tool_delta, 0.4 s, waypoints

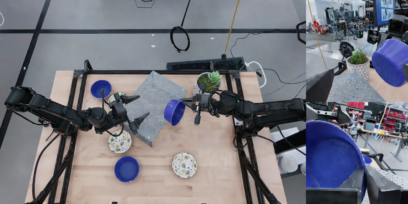R 114 777 363, -97 7 24, 22 -20 96, 3. L -55 744 328, 88 0 47, 47 0 -88, 81. Camera 1033, -1 91 42, 100 1 0

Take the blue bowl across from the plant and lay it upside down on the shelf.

R541546545476530485497
